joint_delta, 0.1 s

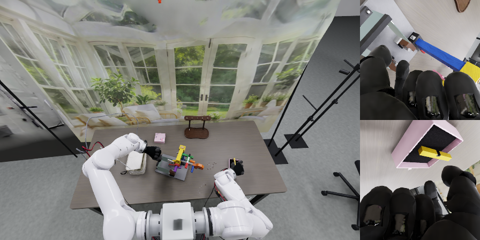R joints -93 -49 63 -92 32 49 -73, 431 -465 78, 81 -8 -58, 8 100 -3, 22, tips -16 -134 205, -5 -158 197, -10 -118 108, 4 -116 106, 15 -113 97. L joints -16 -59 60 -72 77 -3 68, 470 137 194, 25 -8 -97, -33 -94 -1, 19, tips -11 144 196, -2 157 183, -8 128 111, 4 125 96, 20 119 86. Camera -103 -8 1268, 65 -3 -76, -5 -100 -1

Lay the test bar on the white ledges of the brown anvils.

R492490508504504500486501t500500500m500500500r500500500l500500500 L500500500500500500500502t501500500i500500500m500500500
